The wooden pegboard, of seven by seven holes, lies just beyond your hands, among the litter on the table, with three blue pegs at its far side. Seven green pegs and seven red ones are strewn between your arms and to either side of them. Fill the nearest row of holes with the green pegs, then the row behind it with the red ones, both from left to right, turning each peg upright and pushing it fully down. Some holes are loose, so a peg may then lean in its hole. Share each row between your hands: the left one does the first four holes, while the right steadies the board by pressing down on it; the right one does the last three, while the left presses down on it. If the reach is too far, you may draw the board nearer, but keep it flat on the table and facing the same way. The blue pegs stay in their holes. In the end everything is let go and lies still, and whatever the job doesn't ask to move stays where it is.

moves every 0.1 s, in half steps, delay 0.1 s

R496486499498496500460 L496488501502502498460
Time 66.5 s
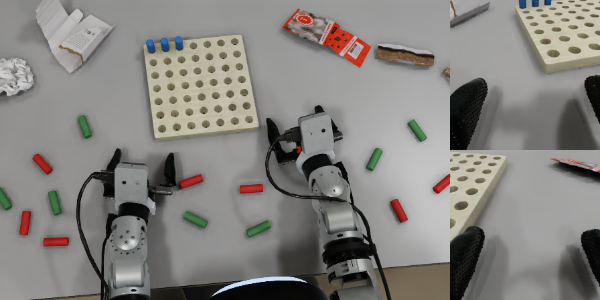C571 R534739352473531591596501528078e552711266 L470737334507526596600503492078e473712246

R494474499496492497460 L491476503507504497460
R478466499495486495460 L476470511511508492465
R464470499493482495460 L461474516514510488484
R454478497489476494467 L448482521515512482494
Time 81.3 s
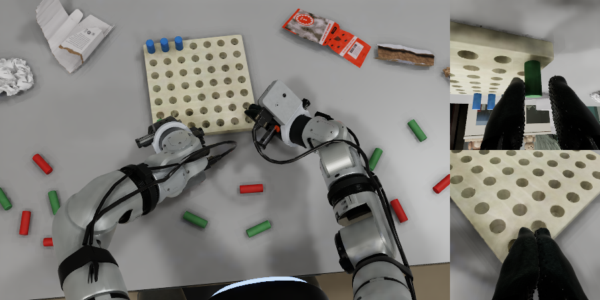C571 R515739354430549551558498582000e553699287 L477736345469577555412498453018e463678289

R505518491492500497500 L503456505
R506518489492500497500 L496458499505494495500
R505518491494502497500 L492464497505490491500
R505518491494502497500 L470470485510484485500
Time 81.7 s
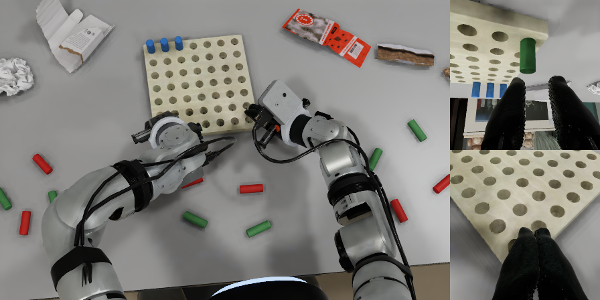C571 R515739354430550551558498582000e553699287 L476731344469577555412499452018e460675289

R505518491494500497500 L453476477513480482500
R506518489494500497500 L440484467516474476500
R506518489494500497500 L442486467520472475500
R505518491492502497500 L462486480517480480500
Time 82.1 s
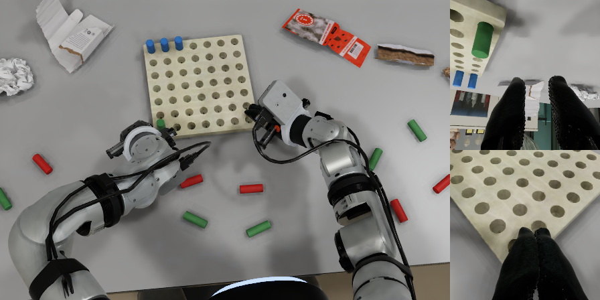C571 R515739354429549551558498582000e553699287 L465729339468578554421509440018e451674283

R506518489492502497500 L462486482519480479500
R506518489492502497500 L455488479520476477500
R505518491494500497500 L454490481515478480500
R505518491494500497500 L460488484517478478500
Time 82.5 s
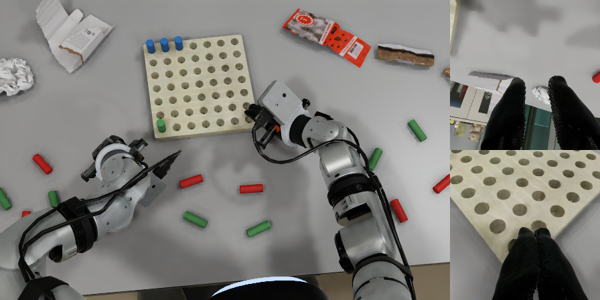C571 R515739354430550551558498581000e553699287 L456729333468577555432522430018e443675276

R506518489492500497500 L451492477518474476500
R506518489492500497500 L455492477515476480500
R506518489492502497500 L456490481517476480500
R505518491494500497500 L449494476518474476500
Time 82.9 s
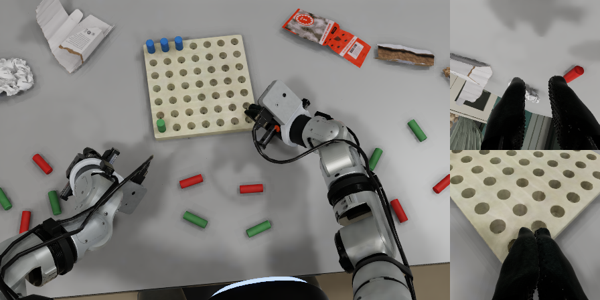C571 R515739354430550551558498582000e553699287 L447729328469576557445534424018e438675268

R505518491494500497500 L451496479513476482500
R506520489492500497500 L452494481515476480500
R506518489492502497500 L449496476517474478500
R505518491492502497500 L449496476515476482500
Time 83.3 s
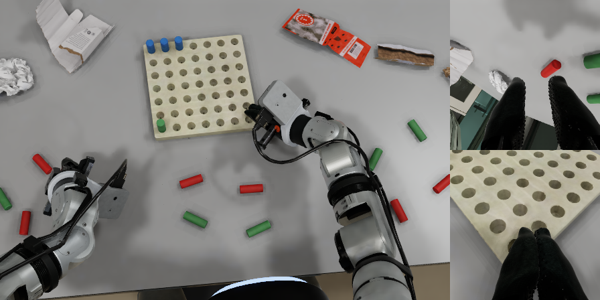C571 R514739354429549551558498582000e553699287 L438730323469576557461544419018e435674262

R505518491492502497500 L454492483517474480500
R506520489492500497500 L450494480518470476500
R506518489494500497500 L439498473518462474500
R506518489494500497500 L445496478520460475500
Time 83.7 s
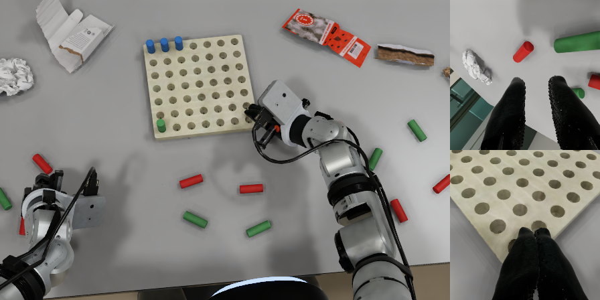C571 R514739354430550551558498582000e553699287 L430731317470576557480554418018e433673255

R505518491494500497500 L452496485520460475500
R505518491492500497500 L454494485520460475500
R506518489492500497500 L457492490520458477500
R506518489492502497500 L461492490520460477500
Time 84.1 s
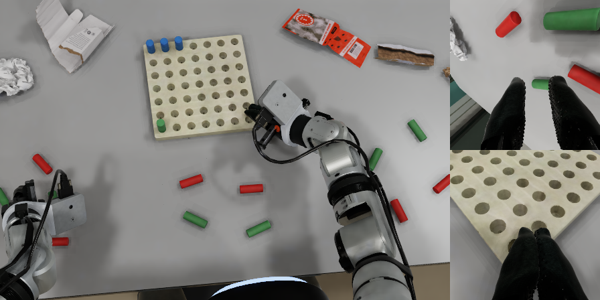C571 R514739354429549551557498582000e553699287 L423733313469576557508562422018e433673251

R505518491492502497500 L472492496514472486500
R505518491494502497500 L476494496515472484500
R506520489494500497500 L478494497515468484500
R506518489494500497500 L481496495512472486500
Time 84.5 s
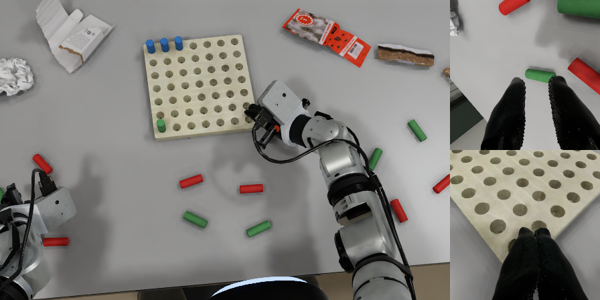C571 R514739354430550551558498582000e553699287 L419733312468575558528566430018e433674249

R506518489492500497500 L480494497512470486500
R505518491492502497500 L478496497515466484500
R506518489492502497500 L479498495517460480500
R505518491492500497500 L479496495517458478500
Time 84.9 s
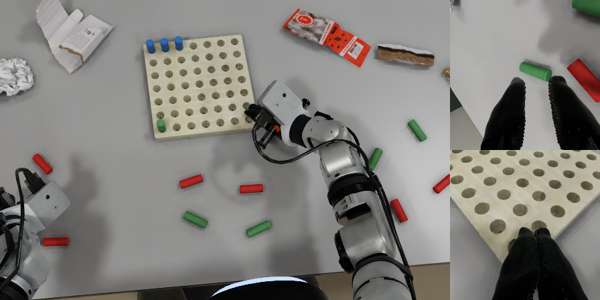C571 R514739354430550551558498582000e553699287 L417733311465575557547566441018e433676248

R506518489494500497500 L480494499519458481500
R506520489494500497500 L482496501519456481500
R505518491494502497500 L484496500530436462500
R505518491492500497500 L486494498543416442500
